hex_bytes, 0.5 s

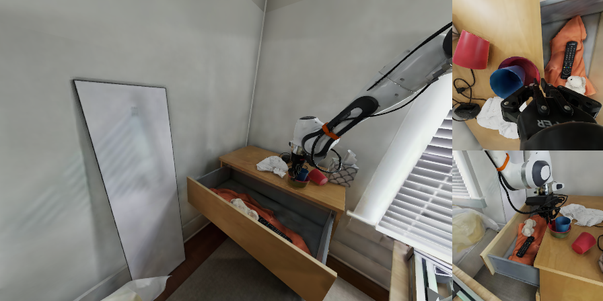R 414 403 690, 12 99 11, -75 16 -65, 16. Camera 461, 3 36 93, 100 -8 0

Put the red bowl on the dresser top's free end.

8047F27BE800800800CFA
